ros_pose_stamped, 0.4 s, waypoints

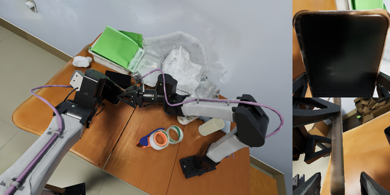R 318 49 176, 26 93 -27, 72 -38 -58, 46. L 350 127 189, 73 -36 -58, 39 -48 79, 79. Camera 12 201 711, 44 -39 -81, -24 -92 32
right_pose: {position: {x: 0.3175, y: 0.0493, z: 0.1757}, orientation: {x: -0.757, y: -0.253, z: -0.340, w: 0.498}}
right_gripper: {position: 0.0461}
left_pose: {position: {x: 0.3504, y: 0.1268, z: 0.1893}, orientation: {x: 0.809, y: 0.369, z: 0.291, w: 0.353}}
left_gripper: {position: 0.0795}

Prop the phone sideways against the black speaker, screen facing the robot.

right_pose: {position: {x: 0.3173, y: 0.0495, z: 0.1759}, orientation: {x: -0.757, y: -0.251, z: -0.341, w: 0.497}}
right_gripper: {position: 0.0000}
left_pose: {position: {x: 0.3504, y: 0.1268, z: 0.1893}, orientation: {x: 0.810, y: 0.368, z: 0.290, w: 0.352}}
left_gripper: {position: 0.0535}
